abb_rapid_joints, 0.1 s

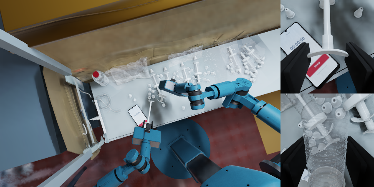R joints 147 -95 29 81 41 -96 -59, 512 -91 101, 24 19 -95, -76 -57 -30, 38. L joints 27 71 -9 -111 139 -73 135, 407 107 105, 41 -40 -82, -70 -71 0, 39. Camera 495 94 1154, 7 -5 -100, -57 -82 0
T_ROB_R: MoveAbsJ [147.0,-95.0,28.7,81.5,40.5,-96.0,-59.0], vmax, fine, tool0;
T_ROB_R: g_MoveTo 38.3;
T_ROB_L: MoveAbsJ [27.2,71.0,-8.9,-110.6,138.7,-72.7,134.7], vmax, fine, tool0;
T_ROB_L: g_MoveTo 38.9;

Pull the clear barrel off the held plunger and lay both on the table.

T_ROB_R: MoveAbsJ [146.0,-95.1,28.5,83.1,40.1,-97.7,-57.0], vmax, fine, tool0;
T_ROB_R: g_MoveTo 28.2;
T_ROB_L: MoveAbsJ [28.0,73.0,-9.0,-109.9,141.6,-75.5,130.4], vmax, fine, tool0;
T_ROB_L: g_MoveTo 27.6;
